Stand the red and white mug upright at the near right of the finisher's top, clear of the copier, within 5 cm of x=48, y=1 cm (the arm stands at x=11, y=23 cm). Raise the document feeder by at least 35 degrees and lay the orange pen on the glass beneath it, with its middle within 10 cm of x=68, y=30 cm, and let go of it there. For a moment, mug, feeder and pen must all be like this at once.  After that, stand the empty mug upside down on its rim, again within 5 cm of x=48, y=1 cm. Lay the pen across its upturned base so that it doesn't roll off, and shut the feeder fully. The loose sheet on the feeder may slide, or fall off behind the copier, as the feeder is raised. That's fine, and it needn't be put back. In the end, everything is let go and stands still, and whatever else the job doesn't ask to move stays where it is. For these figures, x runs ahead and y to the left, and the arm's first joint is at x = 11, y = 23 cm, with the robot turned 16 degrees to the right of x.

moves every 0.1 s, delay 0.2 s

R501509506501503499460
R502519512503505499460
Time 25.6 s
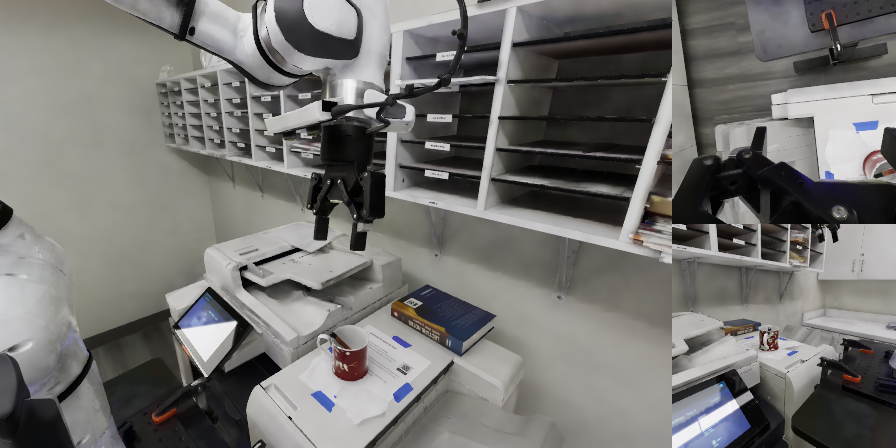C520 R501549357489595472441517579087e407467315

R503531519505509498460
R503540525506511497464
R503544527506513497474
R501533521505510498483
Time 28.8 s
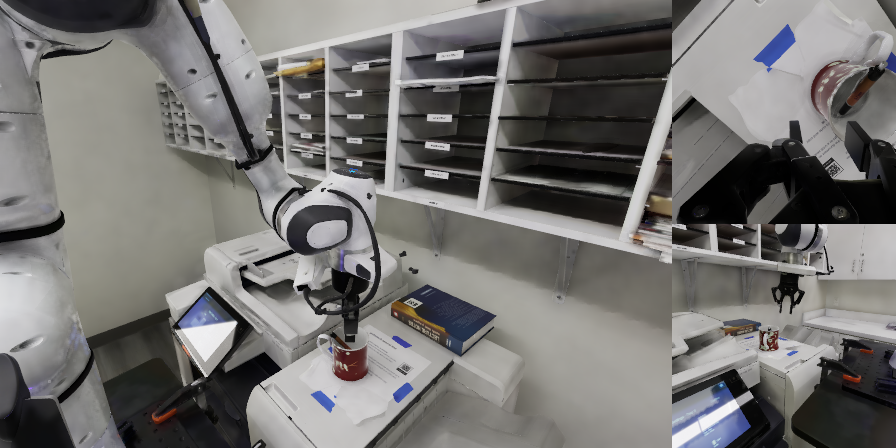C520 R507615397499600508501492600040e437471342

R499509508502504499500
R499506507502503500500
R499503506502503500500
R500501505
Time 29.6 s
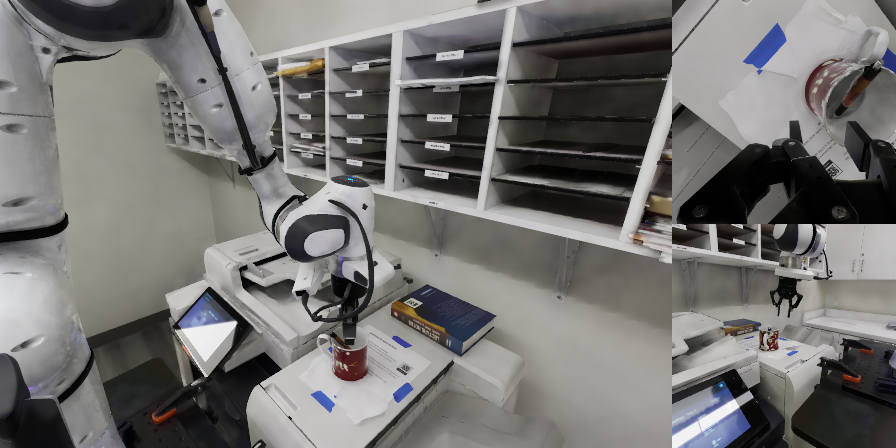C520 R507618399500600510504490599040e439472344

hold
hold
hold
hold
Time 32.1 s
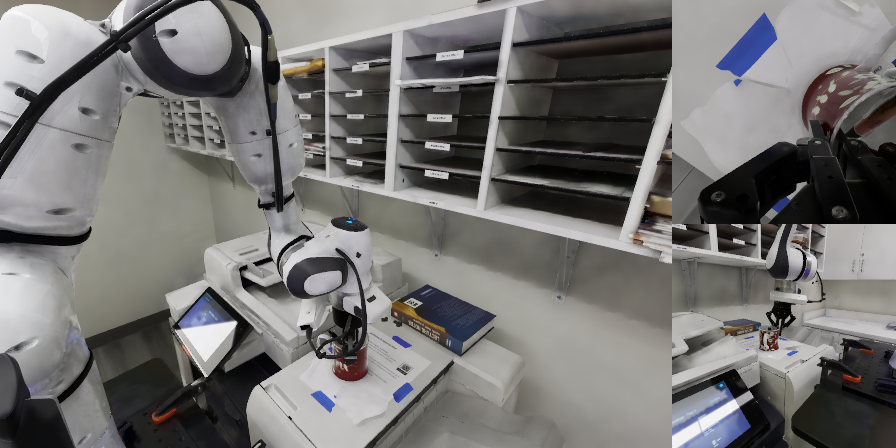C520 R507639403501599511502489599007e453483356

R498501500499500501494
R498501500499500501494
R498501500
R498501499
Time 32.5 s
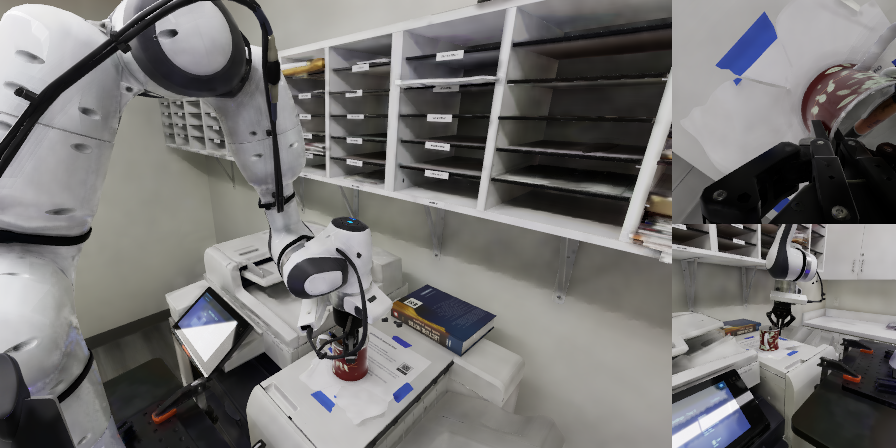C520 R508639403501599511502489599006e453483356

R499501499
hold
R499493499
R499486499
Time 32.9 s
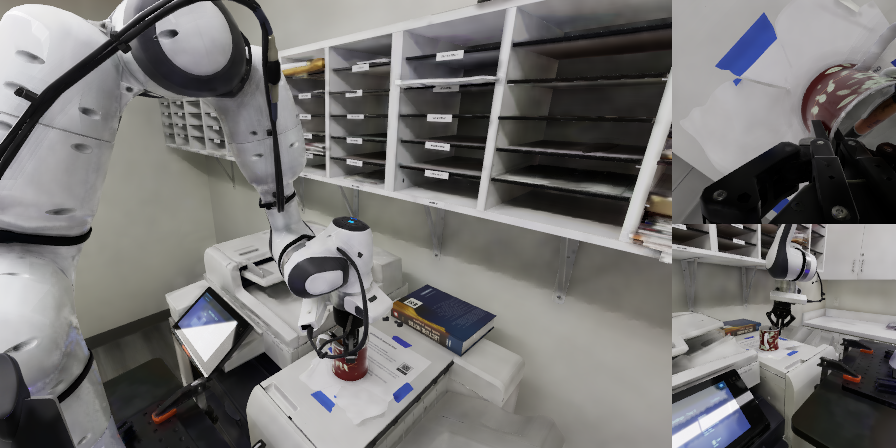C520 R508639404500599511502489599006e453483356

R498478499
R499471499
R500472499
R502475499
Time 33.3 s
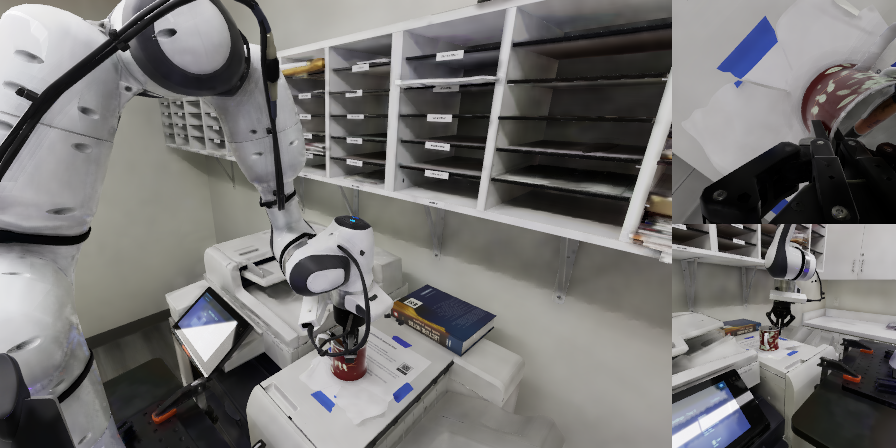C520 R507638404498600510501490600006e452483356

R502480498
R501484497
R500486496
R500486497
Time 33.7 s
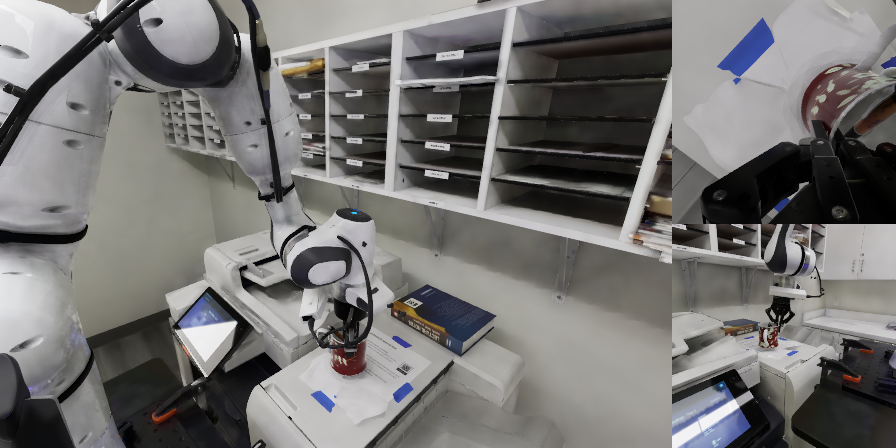C520 R507635404498599510501490600006e450481354

R500487497
R499490497
R498494498
R498498498
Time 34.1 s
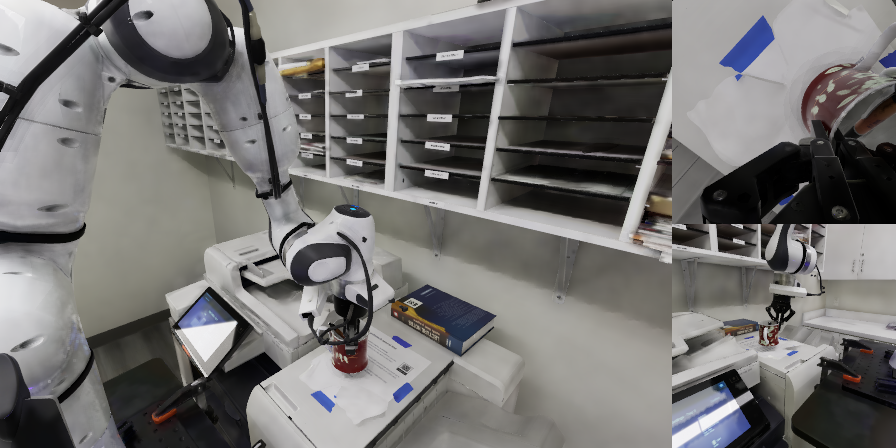C520 R508632404500599510502490599006e449480353

hold
R501502500
R502502501
R502502502
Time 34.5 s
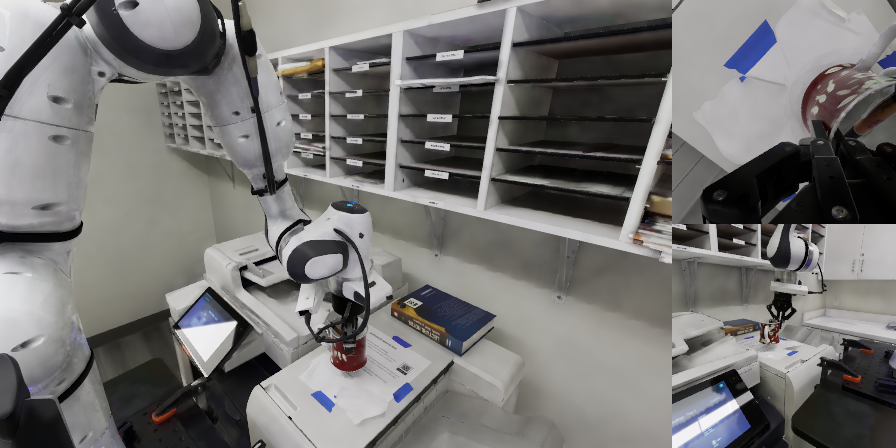C520 R507631403500599510502490599006e448479352

R502502502
R502502502
R502502502
R502502502
R502502502
R501502497500504500494
R500502493500507500494
R496502484500514500494
R492501477501520500494
R489500471501524499494
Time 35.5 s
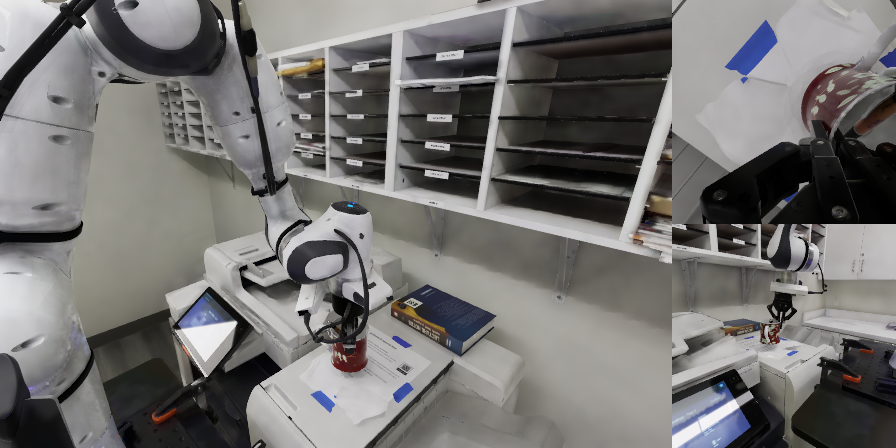C520 R507631402500600510506490599006e448479352

R487497469501526498494
R485494468502526498494
R484492468502526498494
R484491467502522498494
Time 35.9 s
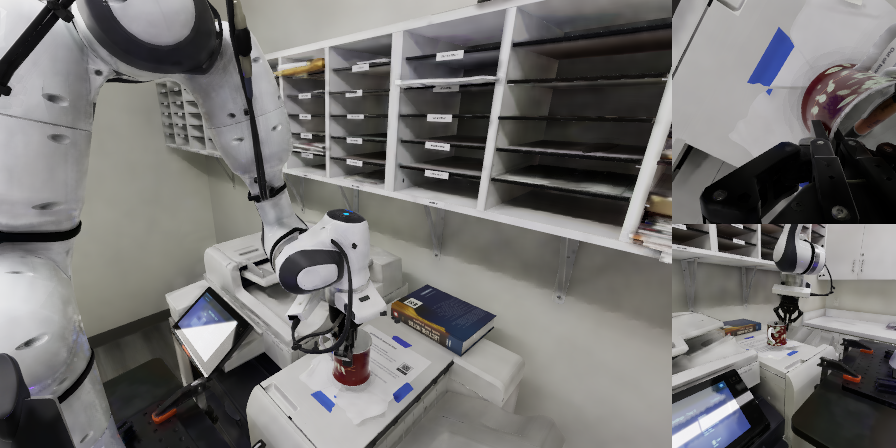C520 R505633393502600508531492595006e447478351

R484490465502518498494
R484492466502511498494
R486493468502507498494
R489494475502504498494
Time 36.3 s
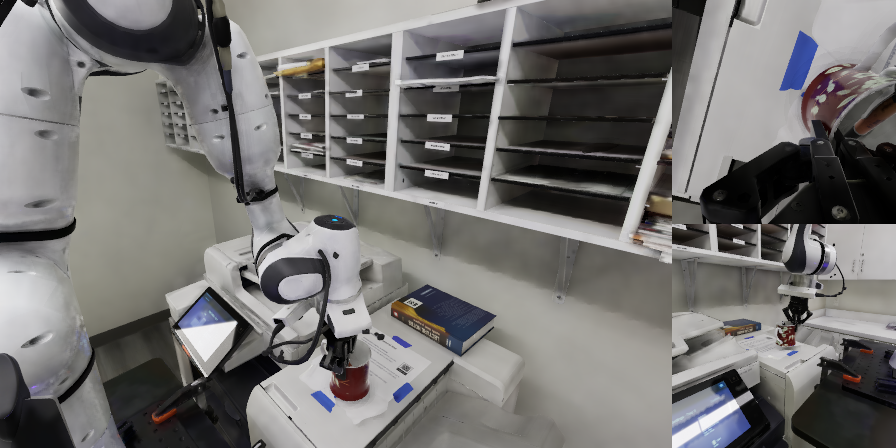C520 R502633385503600507547492588006e444476348

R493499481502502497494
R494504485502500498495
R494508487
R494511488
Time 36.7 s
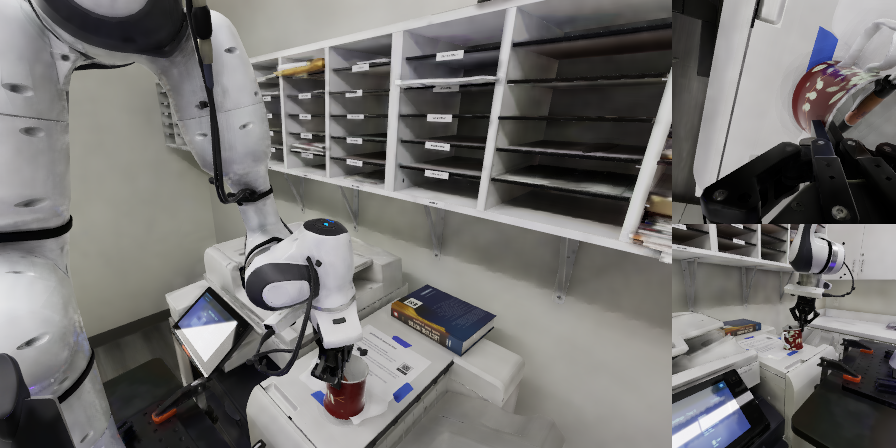C520 R500632379504600508551491585005e442474346

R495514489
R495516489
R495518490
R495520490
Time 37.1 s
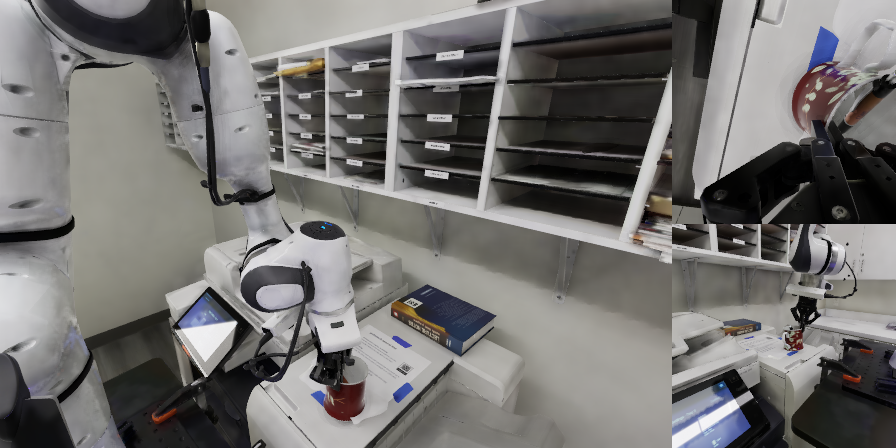C520 R500633379505599510551489585005e443474345

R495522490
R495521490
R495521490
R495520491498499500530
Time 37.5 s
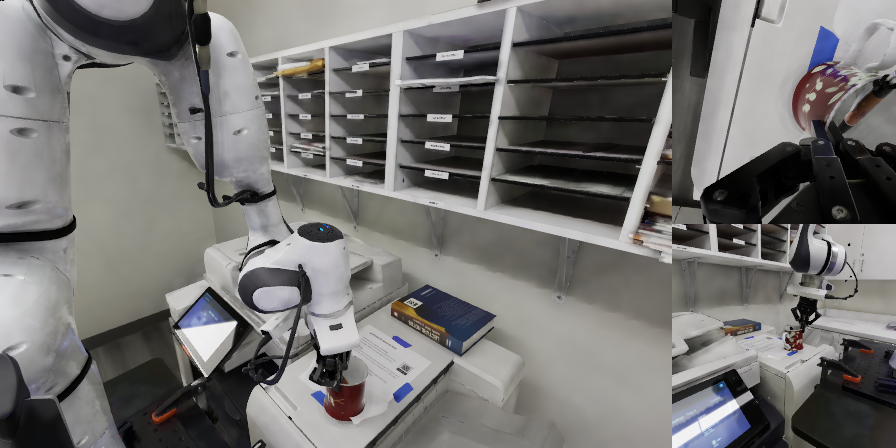C520 R500633378506599511551488585005e444475345

R496519492498499500529
R496518492498499500528
R499513494499499500520
R501506497500499499511
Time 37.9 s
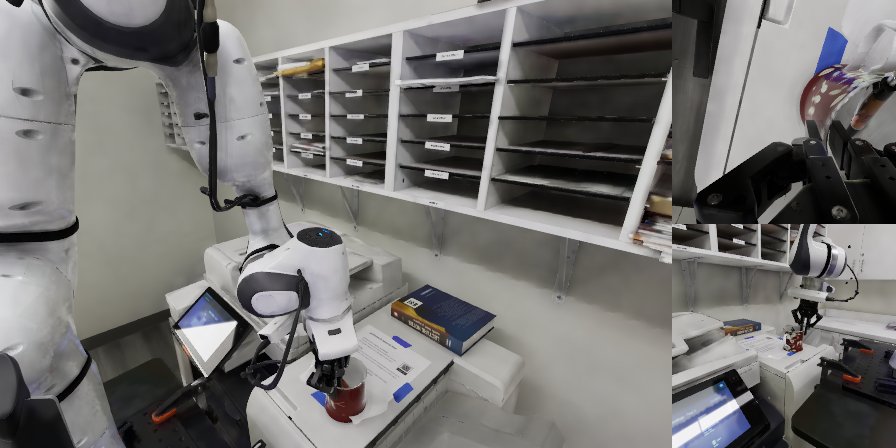C520 R498637377505599509551490585024e446476346

R503501499
R503497501
R502496501
R500497501
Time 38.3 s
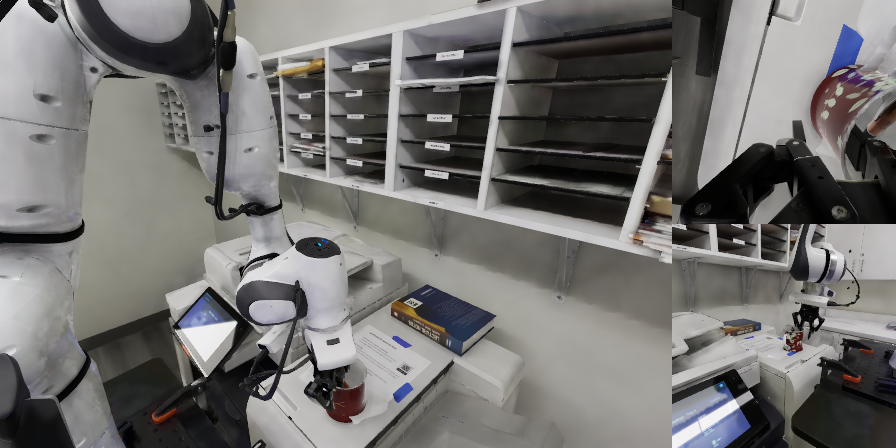C520 R498639376505599509551490586035e449478348

R499497500
R499497500
R499497499
R499497499
R499497499
R498498499
R498499499
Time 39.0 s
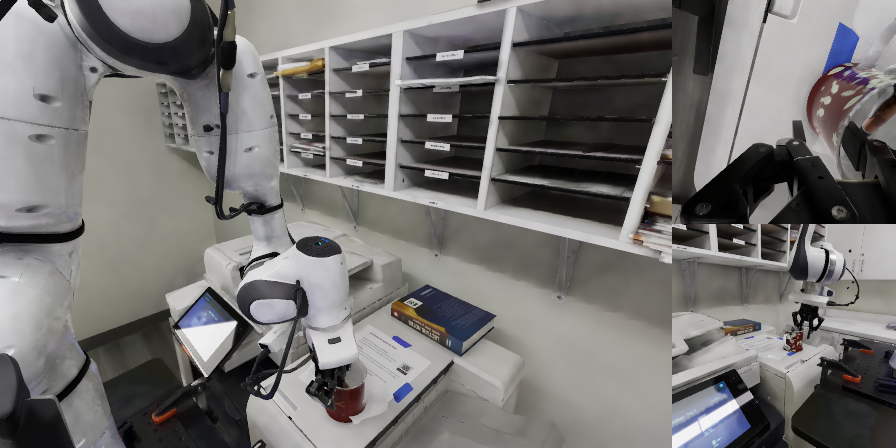C520 R499639376506599509550489586035e449477347

R497499498
R497500498
R497500499
hold
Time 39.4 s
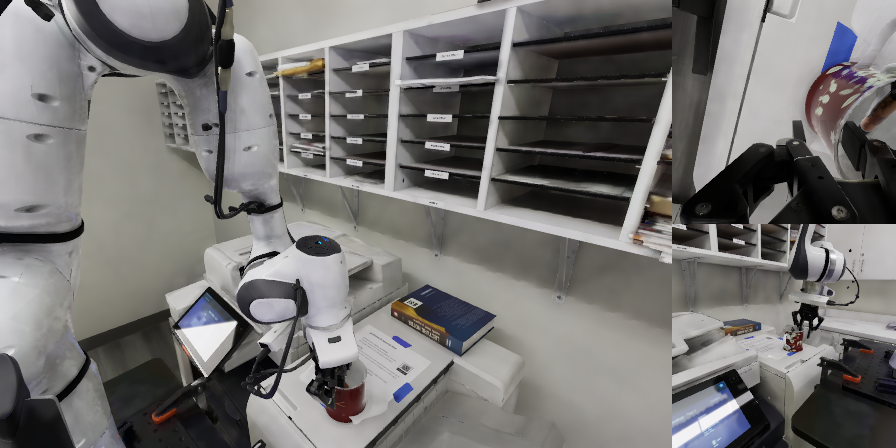C520 R499638376506599509550489586035e448477347

hold
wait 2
R500488501
R500476501
R498455502
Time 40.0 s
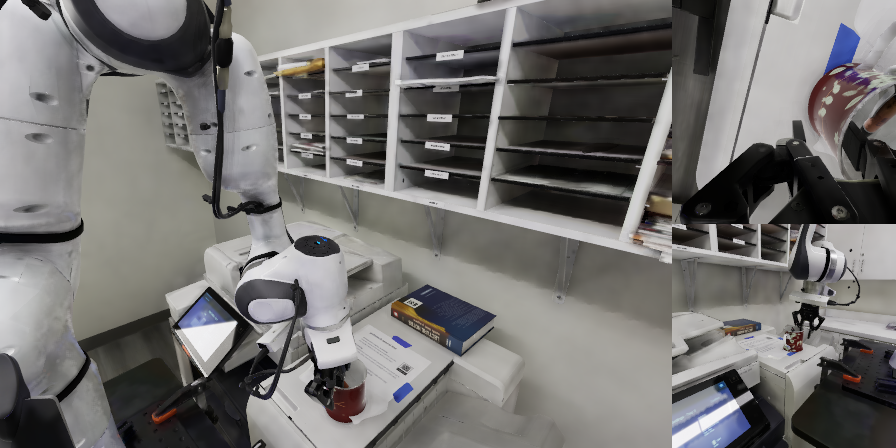C520 R499638376506599509550489586035e446476346

R496437504
R486437513501503503500
R478442521502505505500
R472463529502505506517
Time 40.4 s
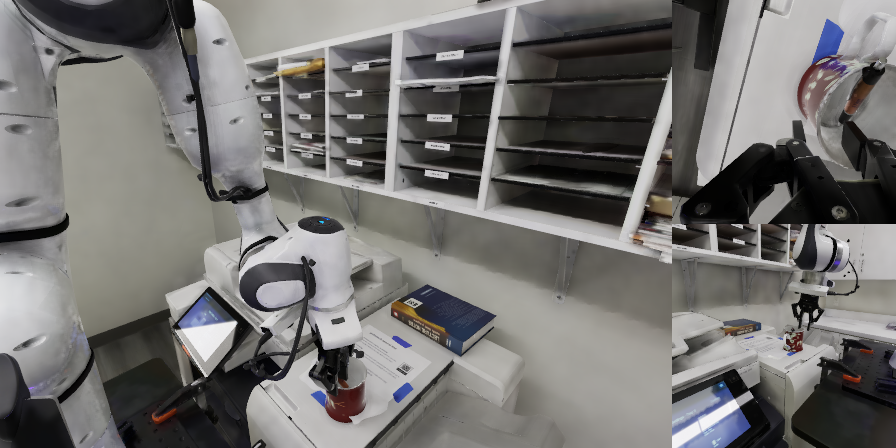C520 R500628377506599509549490587035e439472342

R471482534501505506517
R471497537500505506515
R472506539499506507506
R473509542500507507500
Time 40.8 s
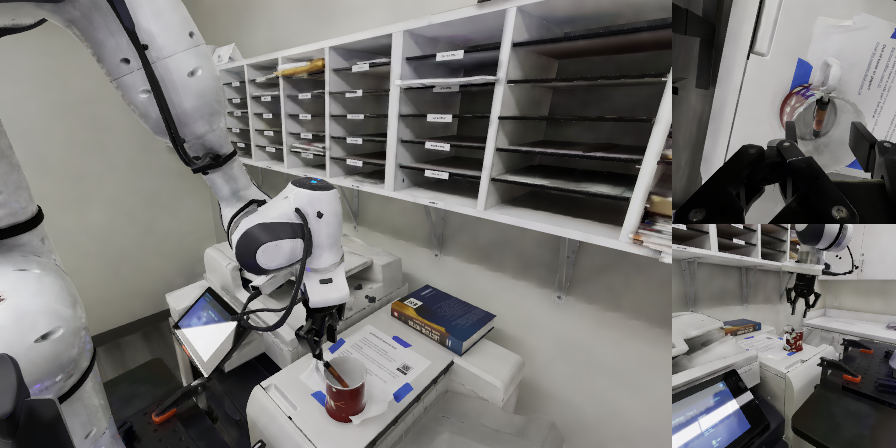C520 R493615386501599512552489584049e427467332

R476510544500507507500
R485509536499506506500
R486510537499505507500
R485511539499506507500
